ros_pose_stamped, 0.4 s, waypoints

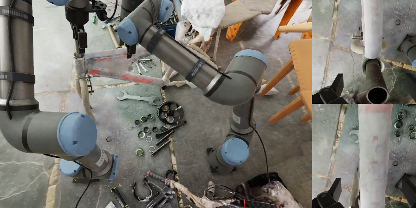R 458 111 441, -11 24 -96, -92 -39 0, 87. L 389 278 556, -12 30 -95, -93 -38 0, 88. Camera -176 7 1078, 47 -3 -88, -7 -100 0
right_pose: {position: {x: 0.4581, y: 0.1111, z: 0.4411}, orientation: {x: -0.827, y: 0.546, z: 0.113, w: 0.073}}
right_gripper: {position: 0.0870}
left_pose: {position: {x: 0.3892, y: 0.2777, z: 0.5560}, orientation: {x: -0.819, y: 0.550, z: 0.135, w: 0.089}}
left_gripper: {position: 0.0876}

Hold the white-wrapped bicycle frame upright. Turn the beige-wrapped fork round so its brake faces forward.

right_pose: {position: {x: 0.4559, y: 0.1103, z: 0.4410}, orientation: {x: -0.825, y: 0.548, z: 0.113, w: 0.073}}
right_gripper: {position: 0.0441}
left_pose: {position: {x: 0.3882, y: 0.2781, z: 0.5568}, orientation: {x: -0.820, y: 0.550, z: 0.135, w: 0.089}}
left_gripper: {position: 0.0453}
